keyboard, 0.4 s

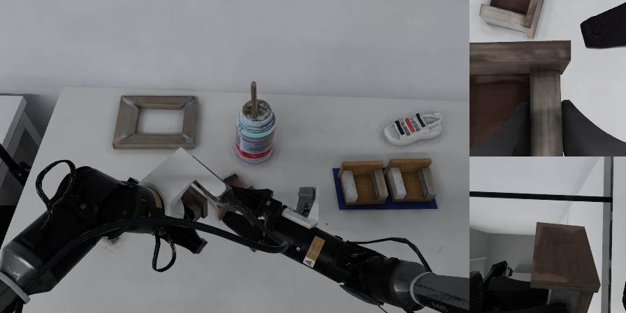R -6 579 296, -87 1 49, 2 100 2, 84. L -81 583 277, 28 90 33, 75 2 -67, 16. Camera 762, 0 83 56, 100 0 0

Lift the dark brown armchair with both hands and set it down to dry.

L> x4
